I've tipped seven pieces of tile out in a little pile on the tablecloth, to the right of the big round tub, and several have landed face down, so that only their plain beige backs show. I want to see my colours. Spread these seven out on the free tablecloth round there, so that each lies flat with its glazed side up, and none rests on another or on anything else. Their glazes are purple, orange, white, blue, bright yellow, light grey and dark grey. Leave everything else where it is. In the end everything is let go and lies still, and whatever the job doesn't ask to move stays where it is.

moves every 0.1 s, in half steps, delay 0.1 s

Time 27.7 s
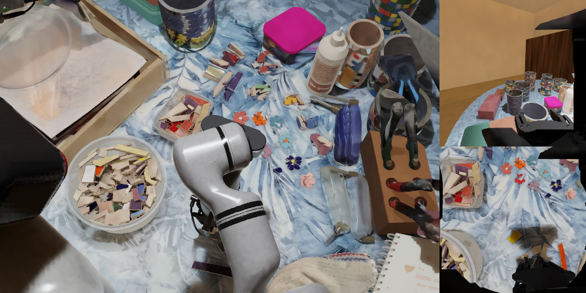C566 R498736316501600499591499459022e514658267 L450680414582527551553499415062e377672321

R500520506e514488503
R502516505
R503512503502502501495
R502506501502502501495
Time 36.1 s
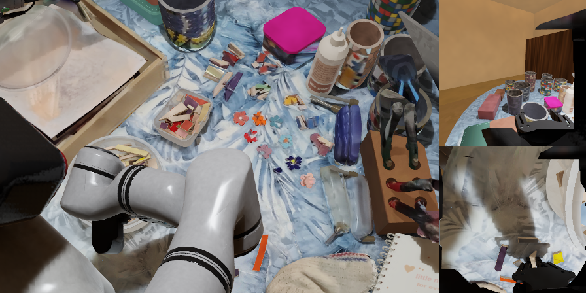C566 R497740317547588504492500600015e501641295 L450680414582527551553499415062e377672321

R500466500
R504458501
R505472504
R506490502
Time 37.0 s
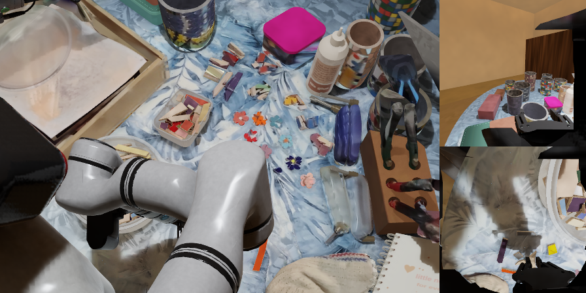C566 R496733317545589506495496600015e505638294 L450680414582527551553499415062e377672321

R511488528541522526500
R518486532549528533500
R516486536554530539500
R521488536554534544500e587530358
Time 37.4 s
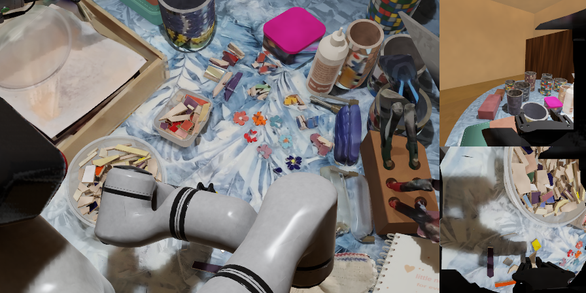C566 R496730323527592529515467593015e520638282 L450680414582527551553499415062e377672321

R522490534553534546500e566538335
R522492534551536551500
R520494531551534553500
R524494533550534555500e441574297
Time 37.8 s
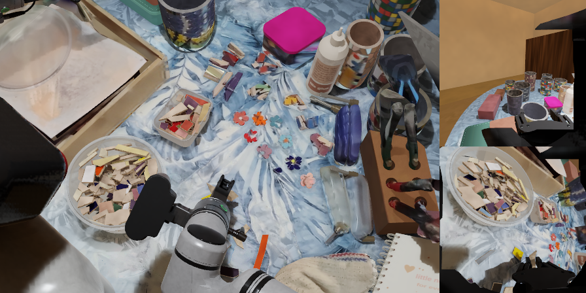C566 R498726334503578563554446564015e530646248 L450680414582527551553499415062e377672321

R521502523546534560500
R514502526544530565500
R510498531543526567500
R513498535542522565500
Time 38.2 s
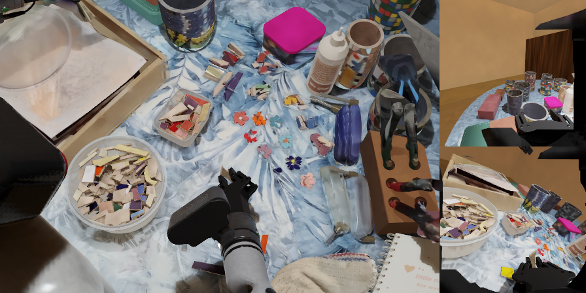C566 R502727339491556582584460537015e520656225 L450680414582527551553499415062e377672321

R508498535542518565500
R505502527535512554500
R499502525532508546500
R495506509520504527500e476526574
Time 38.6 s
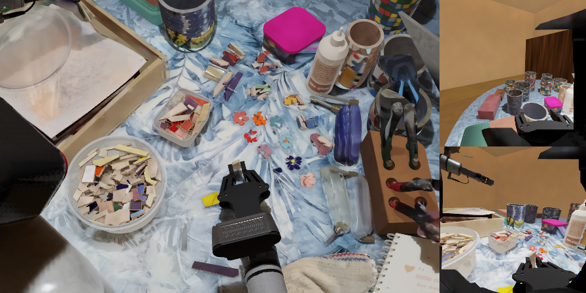C566 R506729344485528595598492518015e514663232 L450680414582527551553499415062e377672321

R489506496510500512500e486512548
R501506485
R504508478498500499500
R499508474494498498500
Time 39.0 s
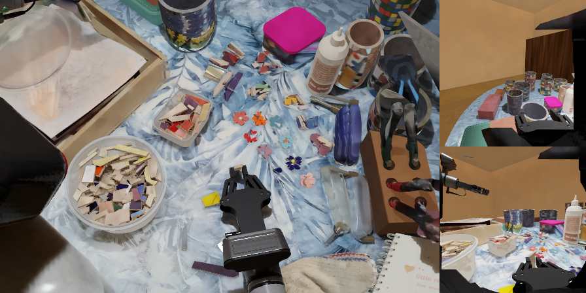C566 R506730343483520597599500517015e511665240 L450680414582527551553499415062e377672321

R507516469490500498500
R509518469486502497500
R507520470482500496500
R510524474484500496500
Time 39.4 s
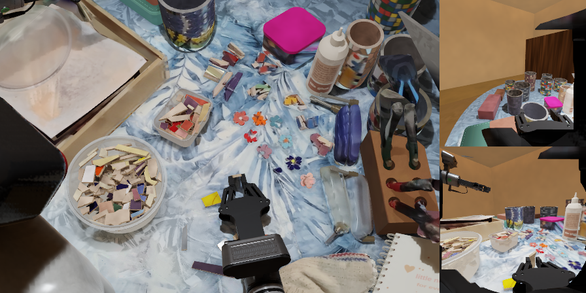C566 R505731338483527595598501518015e514663234 L450680414582527551553499415062e377672321

R510524478487502495500
R505516487491502497514
R505508493496500499509
R506504496498500499505
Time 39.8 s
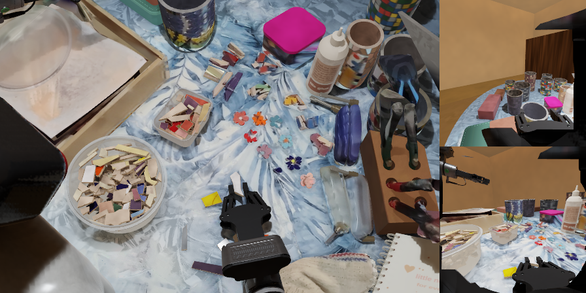C566 R506734335483532593598500517022e516661231 L450680414582527551553499415062e377672321

hold
hold
R501504498
hold
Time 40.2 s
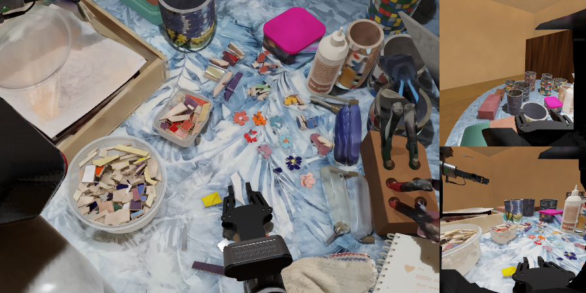C566 R507734335483533593598500518025e516660231 L450680414582527551553499415062e377672321

hold
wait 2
R502490494
R503482486
R507480477490504505500
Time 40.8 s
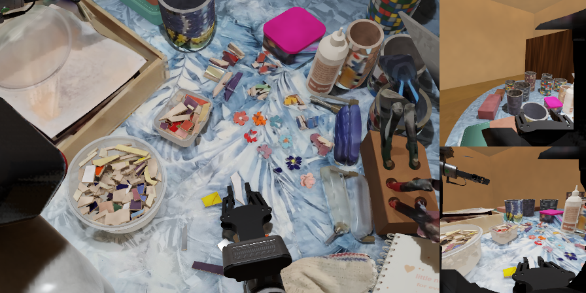C566 R506733335483533593598500518025e517659229 L450680414582527551553499415062e377672321

R508482473479506509500
R511486470465512515500
R514498467453516517500
R508500467446520518500
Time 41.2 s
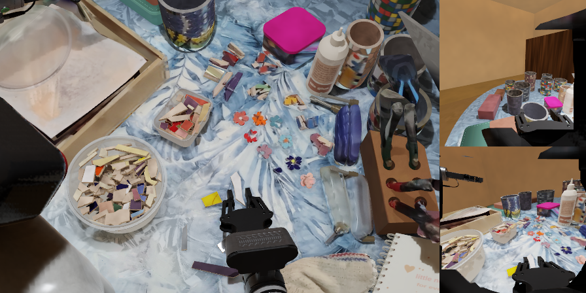C566 R506729330485551585599514509025e523651222 L450680414582527551553499415062e377672321

R510506467442524519500
R503504469442528519500
R501506468441530516500e531490559
R495506474443532515500e536492592
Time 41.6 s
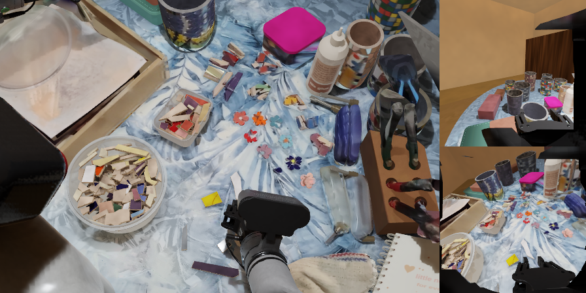C566 R508730324490577563595525484025e528646224 L450680414582527551553499415062e377672321

R499502480445530509500
R492502482446532508500
R489502483447534504500
R489504485452530501500
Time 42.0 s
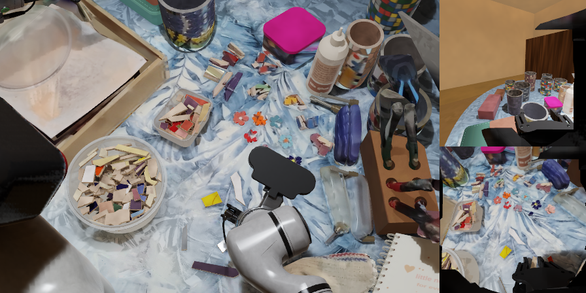C566 R509732318496595529585519450025e533644245 L450680414582527551553499415062e377672321

R488506487458528499500
R488508491469522497500
R487510495477516498500
R493508497487508500500
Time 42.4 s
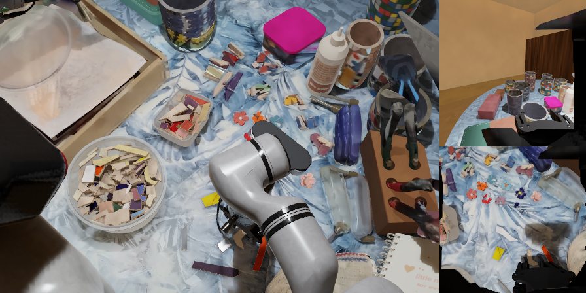C566 R508733315501600503573502432025e530644264 L450680414582527551553499415062e377672321

R494502500
R496500500
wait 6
R501508503
R502516505500498500500
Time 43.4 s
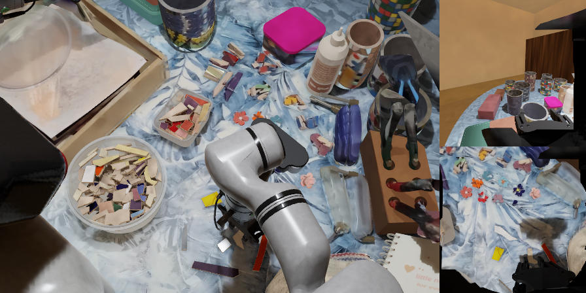C566 R507734315501600499571499430025e528644267 L450680414582527551553499415062e377672321

R504520506
R504522506
R503522503
R501520503
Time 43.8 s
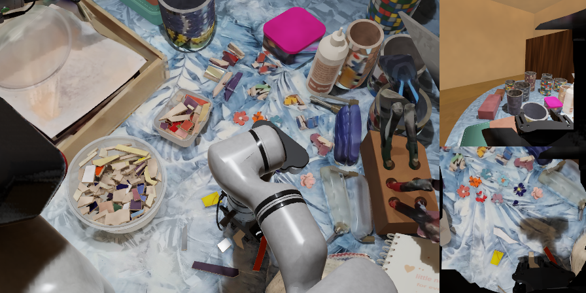C566 R508738316501600499572499431025e527645268 L450680414582527551553499415062e377672321

R501514503500498500495
R501508503500498500495
R499506502502500501492
R499506502502500501494
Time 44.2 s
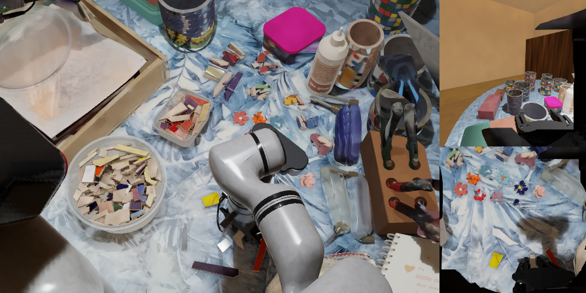C566 R508740316501600499573499431020e526646268 L450680414582527551553499415062e377672321

R500506500500500500492
R502502501501500498493
R503502499501500498494
R503502499500500500495
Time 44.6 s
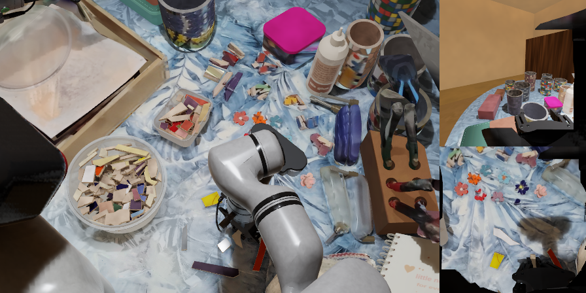C566 R508741316501600500573499431012e526646268 L450680414582527551553499415062e377672321

R503502499500500500495
R503500499500500500495
R503490499500500500506
R503480499
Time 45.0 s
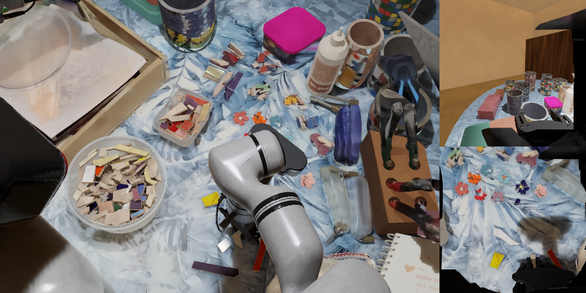C566 R508741316500600500573499431011e526646268 L450680414582527551553499415062e377672321

R500468500
R501460503
R501474503
R501490503
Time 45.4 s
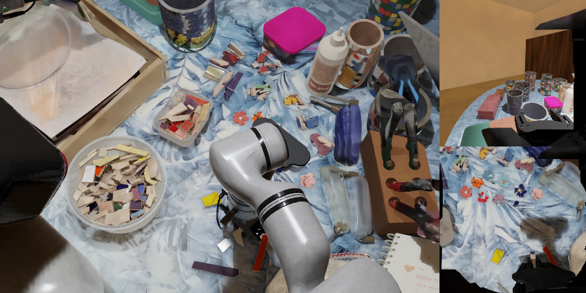C566 R508735316500600500573499431011e528644268 L450680414582527551553499415062e377672321

hold
hold
R497494501500512500500
R497490503500522500500
R495492507500538500500
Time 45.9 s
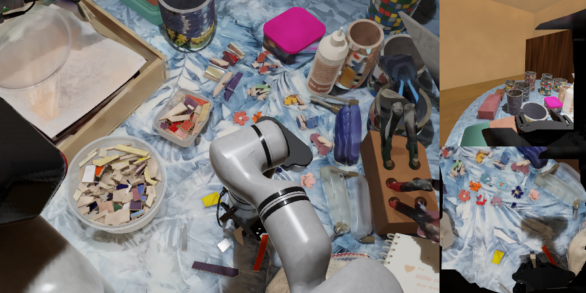C566 R508734316500600499566499425011e527644268 L450680414582527551553499415062e377672321

R492498510501552498500
R492504510500566500500
R489506511500574500500
R490508509500580500500
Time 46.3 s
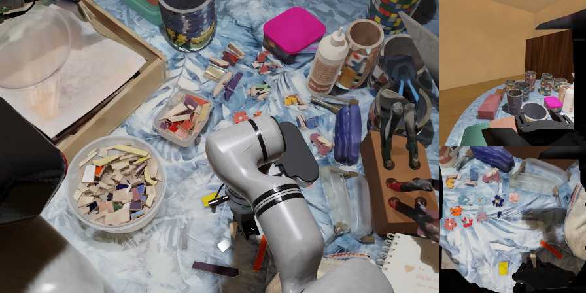C566 R507734318501600499531499405011e525646269 L450680414582527551553499415062e377672321

R486510510500580500500
R490512509500576500500
R488512510500570500500
R491512507500558500500
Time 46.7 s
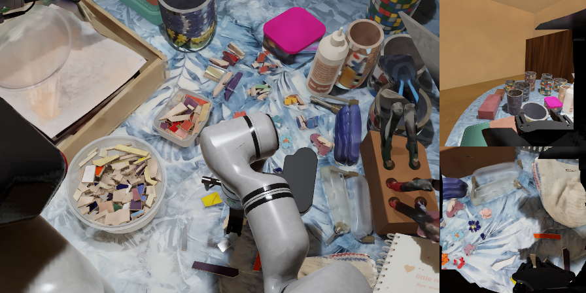C566 R506736320501600499473499404011e521651270 L450680414582527551553499415062e377672321

R492514505500546500500
R495516502500530500500
R495518502501516503500e500500500
R497516503502506501500e506494500
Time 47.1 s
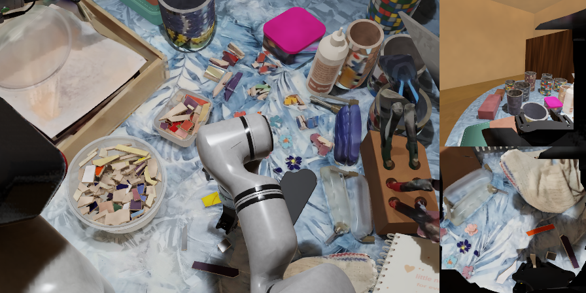C566 R505739320500600499446499416011e518653270 L450680414582527551553499415062e377672321

R501512503
R500506504500500500514
R499502502500500500510
R495498502502500501506
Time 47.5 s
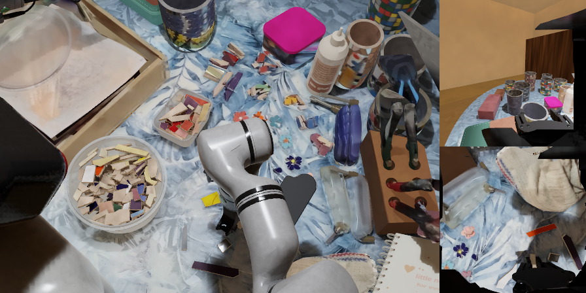C566 R505741320501600499445499417017e518653270 L450680414582527551553499415062e377672321

hold
hold
hold
hold
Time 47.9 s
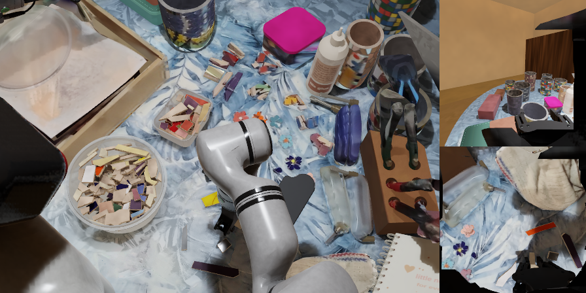C566 R504741320500600499445500417020e518653270 L450680414582527551553499415062e377672321

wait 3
R500488500
R500474500499500502500
R500468500506500513500
R502470501513498522500
R506480496520502531500
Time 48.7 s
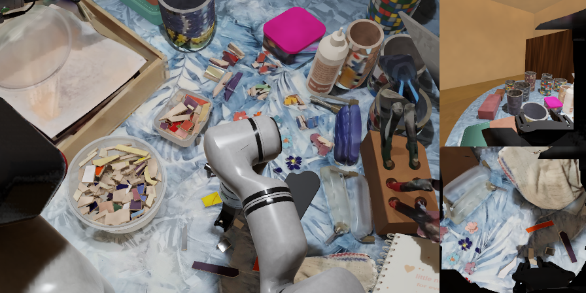C566 R504736321494600503446499416020e521652267 L450680414582527551553499415062e377672321

R503484497526502540500
R505490493528504545500
R504492495529506547500
R501496496526506544500
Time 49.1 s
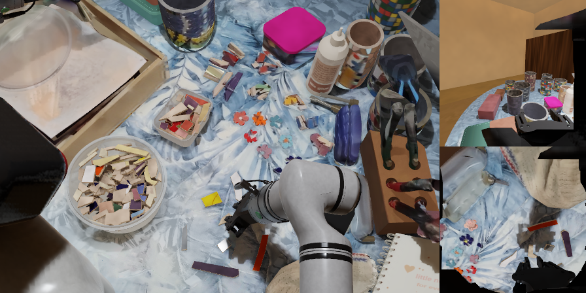C566 R504733321463590524447501415020e525654251 L450680414582527551553499415062e377672321

R501498498523504541500
R497504501518504532500
R493508502512504524500
R490504503506500513500
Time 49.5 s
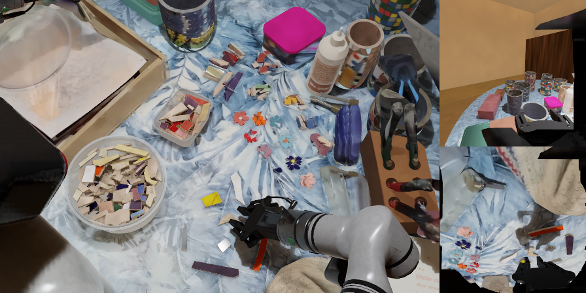C566 R505734321447577535445500416020e524655247 L450680414582527551553499415062e377672321

R494498504
R493494506
R495498502
R495498502
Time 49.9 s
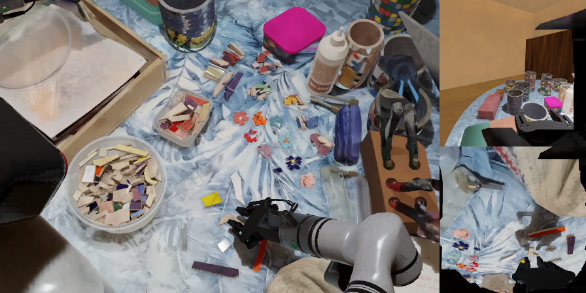C566 R505734321444575536445499416020e524656248 L450680414582527551553499415062e377672321

R497498501
hold
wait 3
R500506500
R500512500502502501500
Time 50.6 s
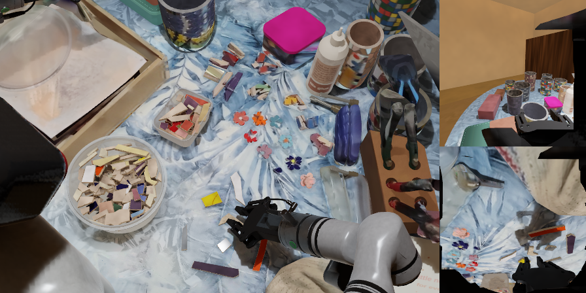C566 R504734321444574536446499416020e523656249 L450680414582527551553499415062e377672321

R500516500
R503518499
R502516501
R501512503
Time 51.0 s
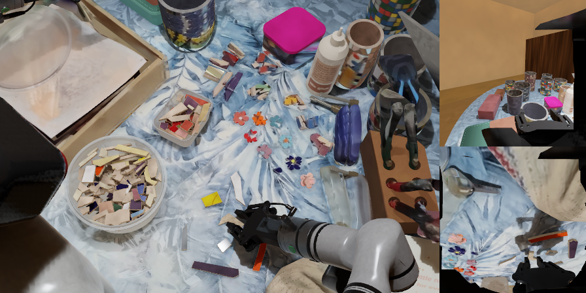C566 R504737320444574537445500417020e523657249 L450680414582527551553499415062e377672321

R501510503500502500495
R501508503500502500495
R501504503
R501504503
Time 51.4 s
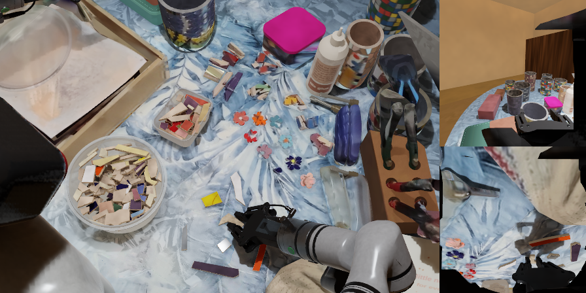C566 R504739320444574537444499417016e522657250 L450680414582527551553499415062e377672321

R502504501500500500495
R501502503500500500495
R502500501500500500494
R502500501501500498495
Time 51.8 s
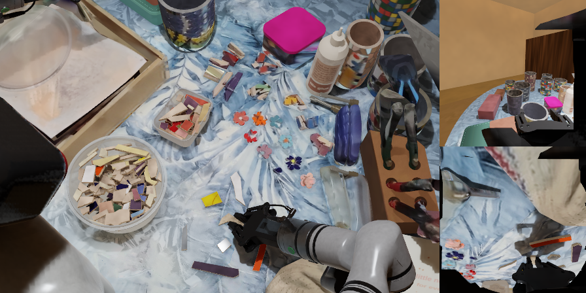C566 R504739321443574537444499417012e522657251 L450680414582527551553499415062e377672321

R500500500500500500495
R503502499498500499495
R503500499498500499495
R500500500501500498506
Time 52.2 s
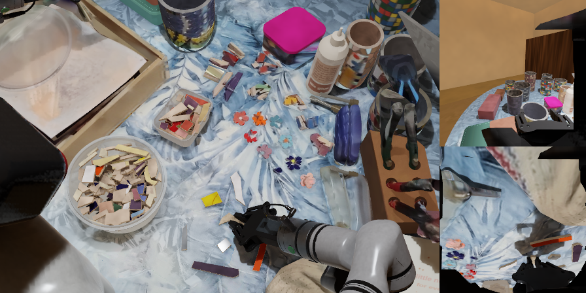C566 R504739321444574537444499417010e522657251 L450680414582527551553499415062e377672321

R501492498
R501482498
R503468499
R501462496
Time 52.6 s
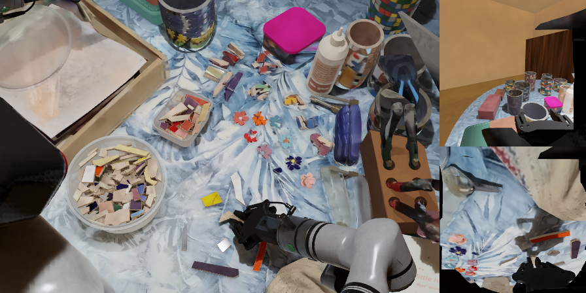C566 R504736321444574538444500417010e522657249 L450680414582527551553499415062e377672321

R503478497
R503494497
hold
hold
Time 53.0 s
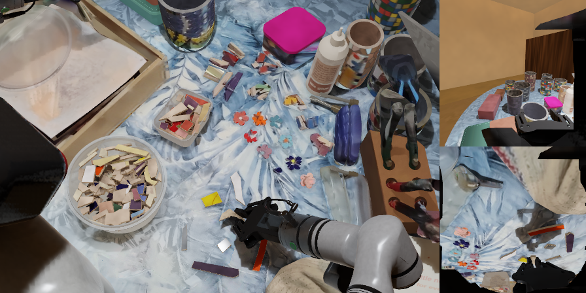C566 R505733321444574537444500417010e523656246 L450680414582527551553499415062e377672321

hold
R501490503509494493509
R504484506518488485500
R511484511531480473500
R517486513542474462500
R518488515550470452500
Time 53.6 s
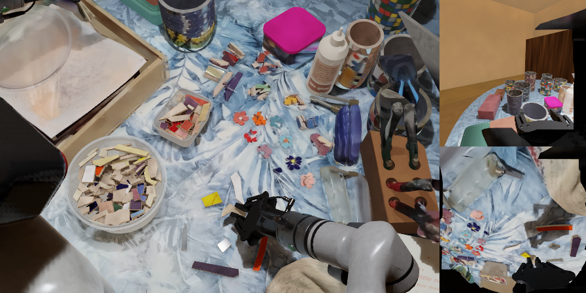C566 R505729323450574544457523413011e522657240 L450680414582527551553499415062e377672321

R520490516552468447500
R517494517551466442500
R515496516550466440500
R515498516546468438500
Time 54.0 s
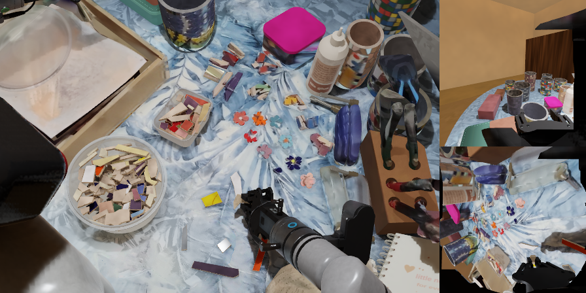C566 R509727327466571561499565424011e515661228 L450680414582527551553499415062e377672321

R515498518543470435500
R515500518540472432500
R515504518540474432500
R515506516537476430500
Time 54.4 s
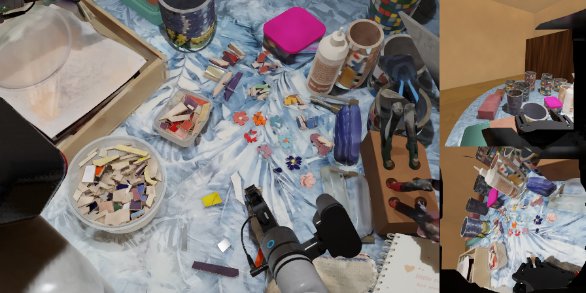C566 R513726331483562577552572454011e503665221 L450680414582527551553499415062e377672321

R515508518535480430500
R513512518533482429500
R513514516532484426500
R513516516528488430500
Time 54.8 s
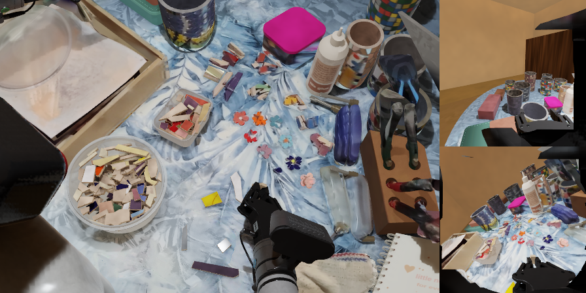C566 R516729333497548588589541481011e491668220 L450680414582527551553499415062e377672321

R511520515528490430500e435524559
R504522508521494448500
R503520499514496463500e483510534
R495510492504500489500e501500498
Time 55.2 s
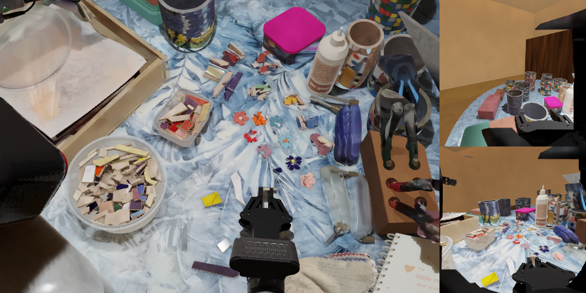C566 R518734334508534594600502491011e480672227 L450680414582527551553499415062e377672321

R498504482496500500500
R504510472487502501500
R502512473483500500500
R500512478487500500500
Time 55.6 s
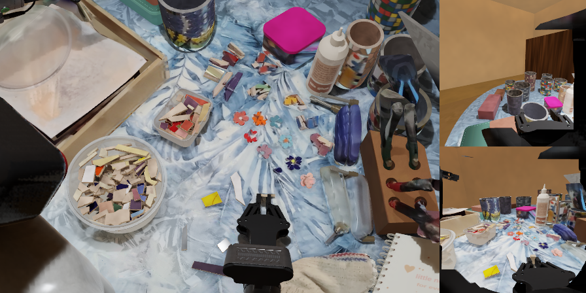C566 R517735330508539592600501491011e481671224 L450680414582527551553499415062e377672321

R503512480490500498500e519488471
R502510488494500500514e518492479
R505506491496500499510
R503500499500502500505
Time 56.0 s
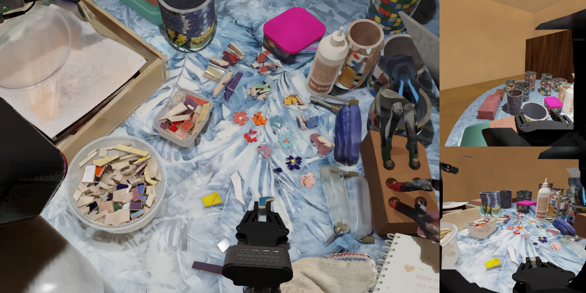C566 R517736328508543590600500492018e483669220 L450680414582527551553499415062e377672321

hold
hold
hold
hold
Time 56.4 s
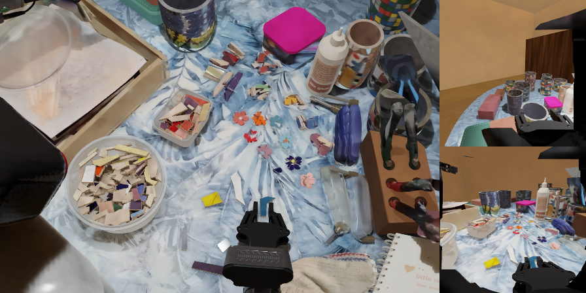C566 R518736328508543590600500491021e483669219 L450680414582527551553499415062e377672321

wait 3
R500490496
R499480491
R502478484496504511500
R504478478493512523500
R507482477492522540500
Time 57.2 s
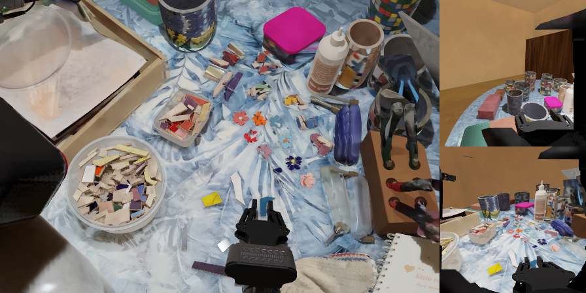C566 R517732327508543590599508488021e486667215 L450680414582527551553499415062e377672321

R507488477490530556500
R512490479488536562512
R516490480487538563512
R522490481488542562520
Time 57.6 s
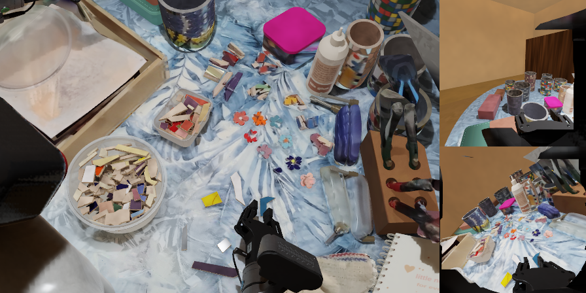C566 R516729324507553585579549463027e503657208 L450680414582527551553499415062e377672321

R523490483487546563514
R516490487488550566520
R515490489488552566514
R511492489489554564514e552454532
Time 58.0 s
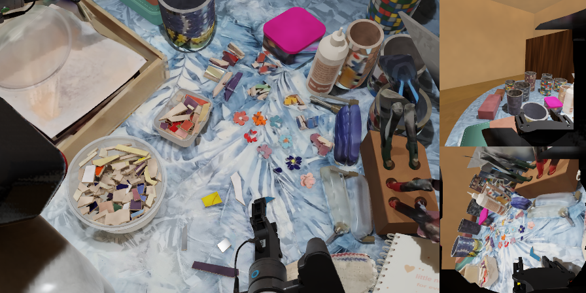C566 R518727320507563578530573438051e524644213 L450680414582527551553499415062e377672321

R512492490488556562507e546458532
R512490492488556560500
R510492491488560560500
R508492490487562557500
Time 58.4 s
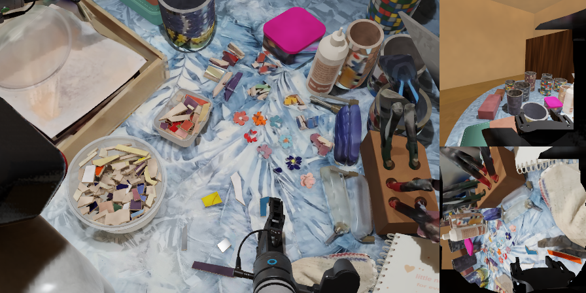C566 R519726318505572569467567433060e531637218 L450680414582527551553499415062e377672321

R507492492487564557500
R510492491489566553500
R510494491489568552500e519478524
R505494491487570551500e517480528
